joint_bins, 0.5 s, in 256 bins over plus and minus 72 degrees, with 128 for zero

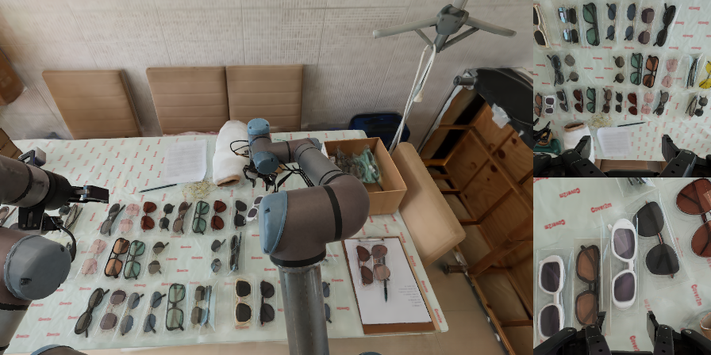R joints 99 -51 75 -114 -90 31, 692 -57 80, -1 0 -100, 37 93 -1, 53. L joints 72 -127 111 -101 -82 -16, 365 361 439, 48 -2 -87, -1 100 -3, 88. Camera -70 -62 989, 66 -2 -75, -4 -100 -1

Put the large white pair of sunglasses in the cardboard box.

127 134 127 123 128 127 155 128 128 128 128 128 128 255
